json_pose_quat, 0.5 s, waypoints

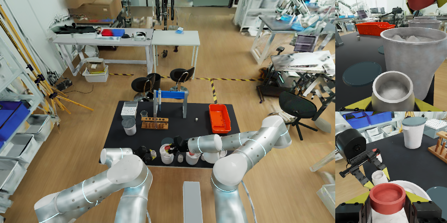R 517 68 182, 18 79 -59, 92 -35 -18, 42. L 521 181 78, 33 -80 -51, -93 -37 -2, 41. Camera -98 51 1269, 67 2 -75, 4 -100 0
{"right": {"position": [0.517, 0.068, 0.182], "rotation": [0.320, -0.756, -0.472, -0.319], "gripper": 0.042}, "left": {"position": [0.521, 0.181, 0.078], "rotation": [0.271, 0.717, -0.490, 0.416], "gripper": 0.041}}

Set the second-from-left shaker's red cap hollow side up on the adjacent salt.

{"right": {"position": [0.531, 0.075, 0.172], "rotation": [0.263, -0.722, -0.535, -0.351], "gripper": 0.025}, "left": {"position": [0.517, 0.177, 0.063], "rotation": [0.270, 0.727, -0.469, 0.424], "gripper": 0.025}}
